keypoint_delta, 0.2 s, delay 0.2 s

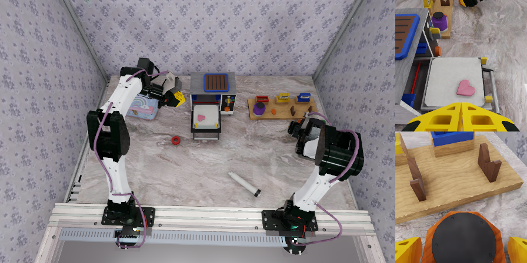R 465 872 564, 29 50 82, 94 0 -33, 69. L -80 694 578, 87 50 0, -1 2 -100, 0. Camera 906, -2 85 53, 100 2 0

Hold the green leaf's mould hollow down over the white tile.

R501500503494501501503501498 L500500500500500500500500500
